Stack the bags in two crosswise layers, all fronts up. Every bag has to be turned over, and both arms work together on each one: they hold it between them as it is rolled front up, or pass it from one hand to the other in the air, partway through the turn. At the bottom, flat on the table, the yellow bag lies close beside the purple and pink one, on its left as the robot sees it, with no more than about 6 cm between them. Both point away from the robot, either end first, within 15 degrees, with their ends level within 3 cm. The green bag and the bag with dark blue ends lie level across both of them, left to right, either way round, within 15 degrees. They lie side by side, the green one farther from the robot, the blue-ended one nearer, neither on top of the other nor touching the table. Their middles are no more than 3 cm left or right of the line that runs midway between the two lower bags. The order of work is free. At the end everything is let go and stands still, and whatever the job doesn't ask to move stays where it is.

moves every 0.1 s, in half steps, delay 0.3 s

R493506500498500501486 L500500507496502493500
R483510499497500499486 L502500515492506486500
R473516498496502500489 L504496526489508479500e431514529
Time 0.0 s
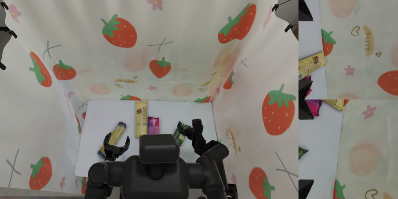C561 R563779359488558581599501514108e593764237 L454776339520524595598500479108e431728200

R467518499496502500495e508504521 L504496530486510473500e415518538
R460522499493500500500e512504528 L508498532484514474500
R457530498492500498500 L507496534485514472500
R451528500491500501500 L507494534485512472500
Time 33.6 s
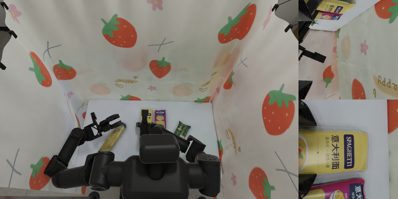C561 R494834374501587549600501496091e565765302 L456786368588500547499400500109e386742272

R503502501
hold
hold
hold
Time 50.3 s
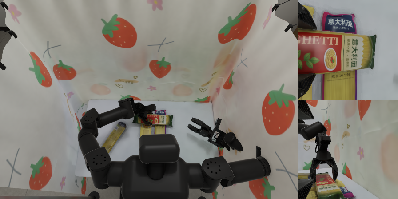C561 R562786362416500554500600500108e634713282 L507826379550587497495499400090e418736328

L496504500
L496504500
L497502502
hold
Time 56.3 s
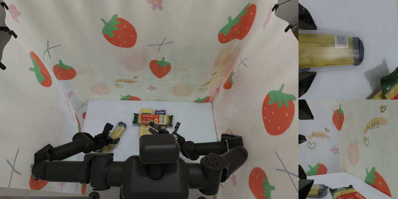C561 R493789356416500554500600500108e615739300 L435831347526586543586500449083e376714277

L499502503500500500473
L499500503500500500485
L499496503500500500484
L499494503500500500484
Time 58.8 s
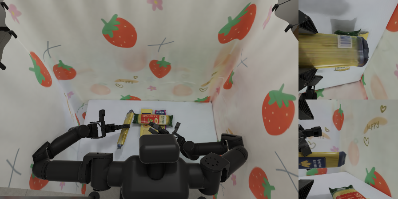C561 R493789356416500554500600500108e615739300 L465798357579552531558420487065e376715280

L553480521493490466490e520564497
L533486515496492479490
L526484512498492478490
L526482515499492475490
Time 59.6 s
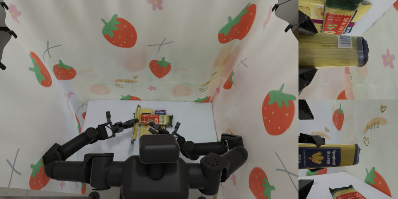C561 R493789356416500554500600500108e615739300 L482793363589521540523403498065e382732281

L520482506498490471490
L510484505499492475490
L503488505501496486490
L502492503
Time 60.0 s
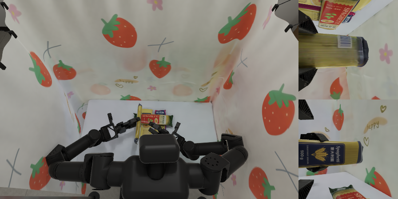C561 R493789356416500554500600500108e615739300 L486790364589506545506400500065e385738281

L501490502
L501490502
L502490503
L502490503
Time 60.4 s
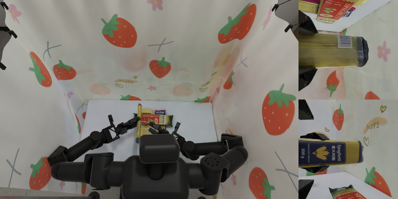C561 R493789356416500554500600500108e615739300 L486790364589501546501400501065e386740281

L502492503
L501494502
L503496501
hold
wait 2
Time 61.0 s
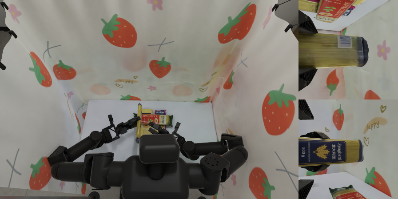C561 R493789356416500554500600500108e614740301 L486789365589500546500400500065e386740281

hold
R487500501
R471500502
R452498502
R443498502
R447498502
R454498502
R468498501498498501460
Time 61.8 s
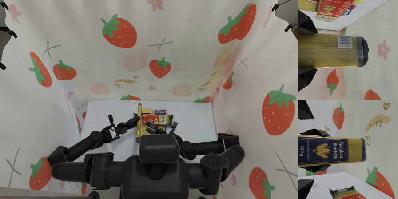C561 R486789357416500554501600500108e610742303 L486789365589500546500400500065e386740281

R476498499498498501460e487514498
R488498500500500500460e494512494
R494498499498500501463
R497498499498500501477
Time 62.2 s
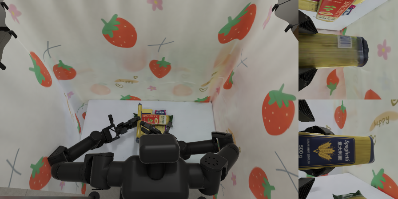C561 R479789357415501553501600500086e606745305 L486789365589500546500400500065e386740281

R497500499500500500484
R497500499500500500484 L499498498499500498540
R497500499500500500484 L497498499499500498540
L483502499498500501538
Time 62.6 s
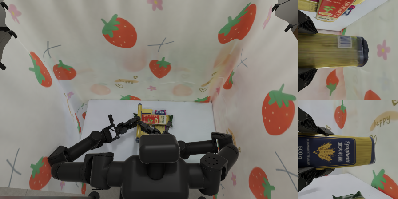C561 R479789357416500554500600500065e605746305 L486789365589500546500400500065e386740281

R498492501 L465508500499500503520
R503492501501494497490 L442510501498500504507
R506494499502488492490 L427510503
R517498501502484485490 L426510506
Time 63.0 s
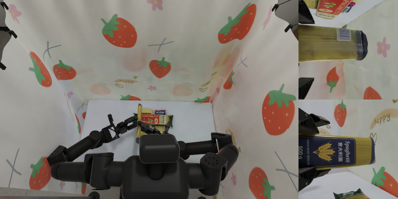C561 R479790357416502554501600499065e606745305 L484786365589498546498400499107e385738281

R522500501504478479490 L432510504
R525500503506474475490 L442512501
R525500506507474472490 L447512502
R529502508508474471490 L456512501
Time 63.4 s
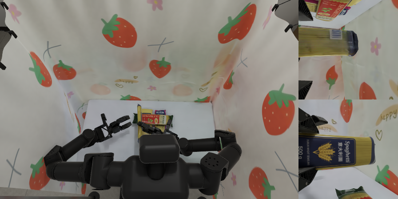C561 R481791355410511543512599499065e609739307 L471785365589498546498400500109e382733280

R529500508509474473490 L459512502
R528504511512474474490e508460514 L465510500
R527504509513474476490e504464514 L468512501
R525504510513474476490 L472512501
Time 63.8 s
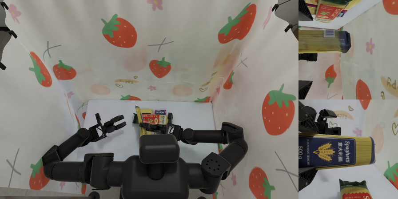C561 R486793354407528524531595507065e613728311 L463785366589498546498400500109e381730280

R525504510513474476490 L474512500
R522506510516474476490 L477510500
R521506508516474476490 L478512499
R520508506517474478490 L480512498
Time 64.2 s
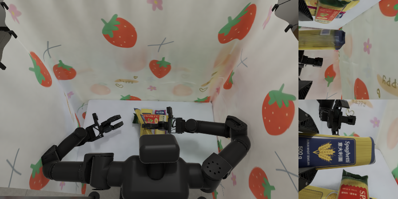C561 R491795353410544508544587522065e613721315 L458785366589498546498400500109e380729280

R520508506518474480490 L481512500
R520510506518474480490 L481512500
R519510507521474480490 L481510500
R516510507522474482490e483488515 L480512498
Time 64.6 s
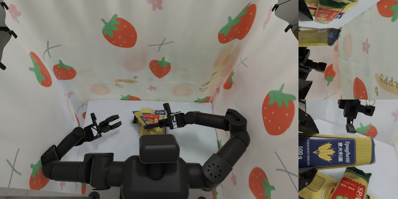C561 R496798353418558497551575542065e610714320 L456785366589498546498400500109e380728281

R517510504520474483490e485490514 L480512498
R513510506521474485490 L486512499
R512510504524472485490 L490512499
R514514503524474485490 L492512498
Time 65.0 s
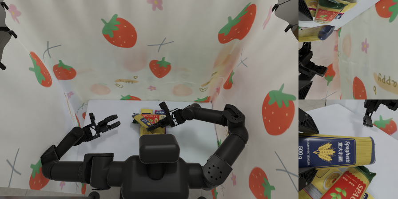C561 R500802353429570491551560562065e607710323 L453785366589498546498400500109e380728281

R512514500523474488490 L493512497
R511516498524472490490 L493512497
R511518498524472490490 L493512497
R509518499524474490490 L494512499
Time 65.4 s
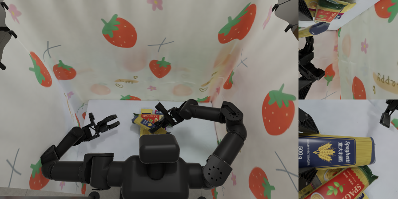C561 R504805353439579491541542581065e604708326 L453785366589499546498400500109e380727281

R507518500525474491490 L497508499
R507520500527474495490e504510495
R508522498527472495490e507514493
R506524494524474497490
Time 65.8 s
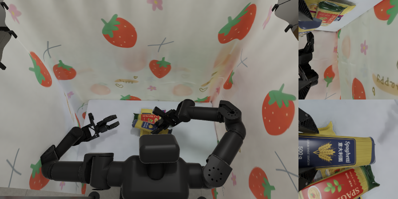C561 R506810353447585494526523594065e603707327 L452786366589500546500400501109e380727281

R505524497525474499490
R507532496514486501490
R506538494
R507536500
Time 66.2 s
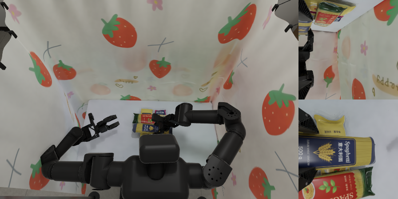C561 R508815354450587501506502600065e603709326 L452786366589500546500400501109e380727281

R504528502
R501522502
R499518503
R499514503
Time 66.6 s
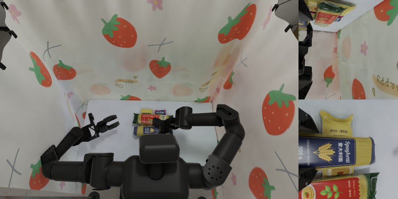C561 R509821353450587501504501600065e603712326 L452786366589500546500400501109e380727281

R499512503503500501490
R499512503
R499512503
R500508504
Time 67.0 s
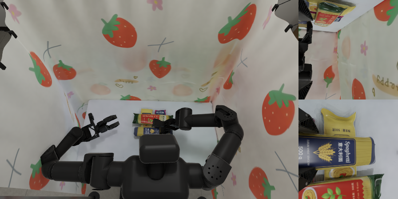C561 R509825352450587501504501600065e603714326 L452786366589500546500400501109e380727281

R500504504500500500518
R499502503500500500518
R500502504502500499515
R502504503502502499506
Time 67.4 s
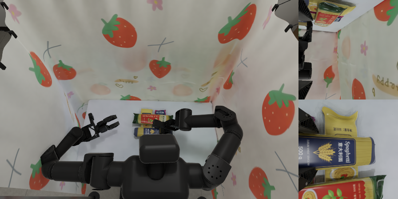C561 R509826352450586501504501600067e602715326 L452786366589500546500400501109e380727281

R502504503e504508495
hold
hold
hold
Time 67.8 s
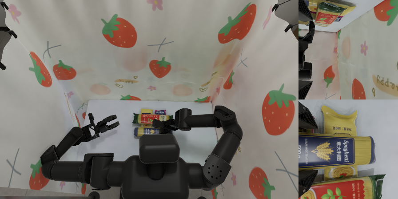C561 R509826353450587502504500600082e602715326 L452786366589500546500400501109e380727281

hold
R503486501
R503472501
R505448504501500502526
R511432503500498500526
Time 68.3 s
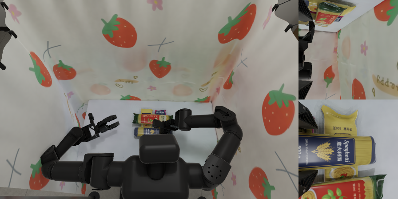C561 R510826352450587502504501600082e603714325 L452786366589500546500400501109e380727281

R525418503500500500520
R534410505503500501508
R551414506e558462450
R559416504e562468441
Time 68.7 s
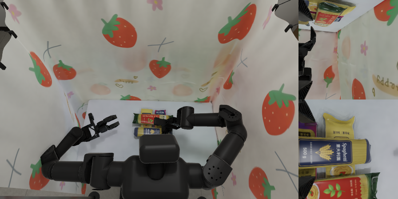C561 R512814352450587501504502600107e609708322 L452786366589500546500400501109e380727281

R560428503
R559438504
R550456505
R540470504
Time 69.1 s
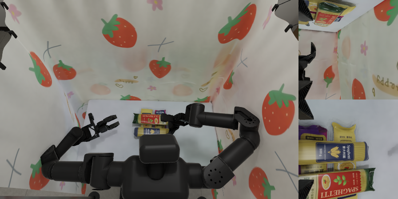C561 R524798352450587501504501600108e619701313 L452786366589500546500400501109e380727281

R522484501
R507494500
hold
hold
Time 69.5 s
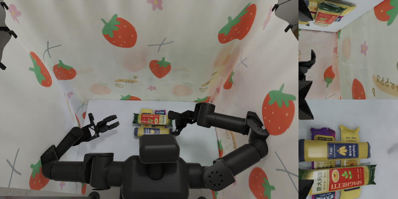C561 R532791352450587502504500600108e625698305 L452786366589500546500400501109e380727281

hold
hold
hold
hold
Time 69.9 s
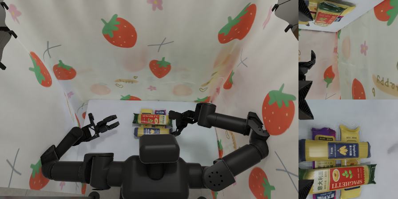C561 R532791352450587502504500600108e625697305 L452786366589500546500400501109e380727281

hold
hold
hold
hold
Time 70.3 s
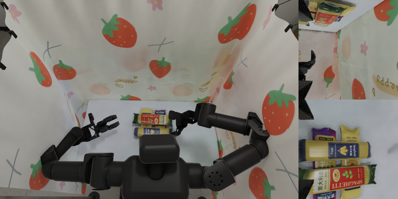C561 R532791352450587502504500600108e625697305 L452786366589500546500400501109e380727281

hold
hold
hold
hold
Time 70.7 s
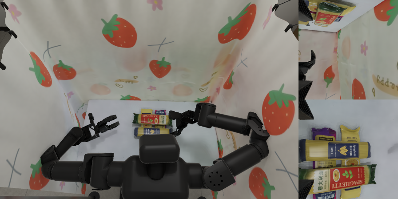C561 R532791352450587502504500600108e625697305 L452786366589500546500400501109e380727281

done
